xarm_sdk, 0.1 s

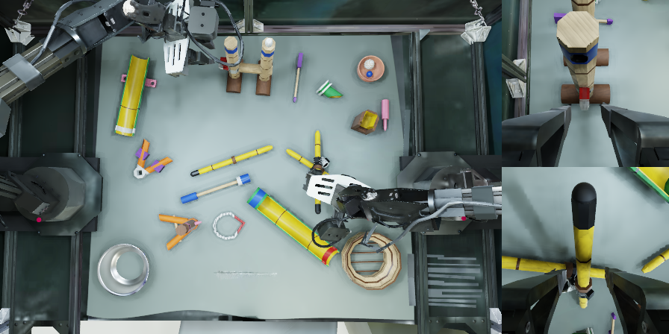R 40 -167 47, 26 28 -93, 17 93 32, 40. L 308 85 142, -2 -58 -82, -100 8 -3, 26. Camera 3 -2 854, 7 0 -100, 0 -100 0
right.set_servo_cartesian([40.2, -167.2, 47.1, 160.6, 11.4, 165.7])
right.set_gripper_position(562)
left.set_servo_cartesian([307.8, 84.6, 141.6, -178.1, -35.1, -95.7])
left.set_gripper_position(364)

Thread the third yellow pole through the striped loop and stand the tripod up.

right.set_servo_cartesian([42.0, -170.0, 40.9, 161.1, 11.2, 165.0])
right.set_gripper_position(575)
left.set_servo_cartesian([308.1, 84.4, 141.8, -178.0, -35.1, -95.7])
left.set_gripper_position(366)
